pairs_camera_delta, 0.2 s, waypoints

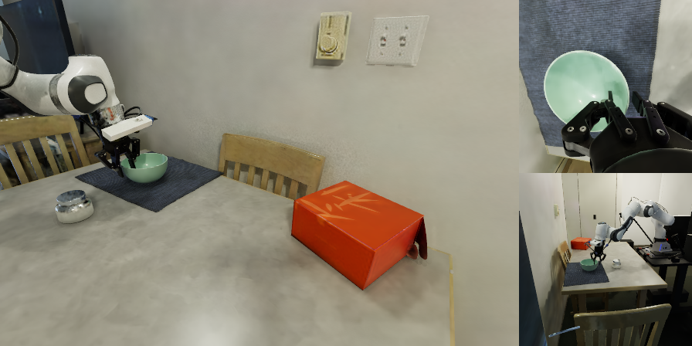R -435 -8 838, 5 86 51, -55 45 -70, 40. Camera 414, 3 -91 -41

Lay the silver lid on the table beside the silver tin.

position x=-5 y=-33 z=-31 rotation rx=-0.4 ry=+0.0 rz=+0.0 grip=+40
